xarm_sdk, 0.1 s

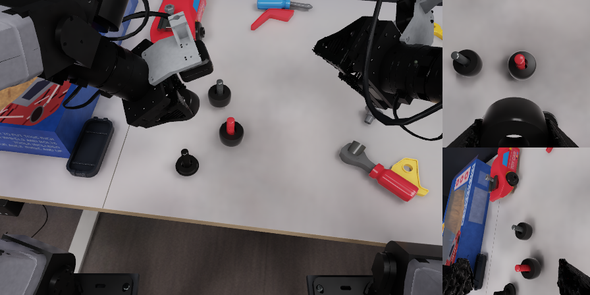R 282 -154 202, 68 54 -50, 1 -68 -73, 66. L 256 62 142, 26 -55 -80, -95 -30 -10, 44. Camera -84 -3 555, 53 1 -85, 1 -100 -1
right.set_servo_cartesian([281.8, -154.1, 201.5, -124.1, -28.0, -33.7])
right.set_gripper_position(593)
left.set_servo_cartesian([255.7, 61.9, 141.7, -172.9, -36.6, -76.8])
left.set_gripper_position(397)

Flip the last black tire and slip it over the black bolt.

right.set_servo_cartesian([275.2, -181.6, 199.1, -140.4, -32.3, -27.8])
right.set_gripper_position(596)
left.set_servo_cartesian([239.0, 73.1, 133.2, -174.3, -23.8, -82.0])
left.set_gripper_position(0)
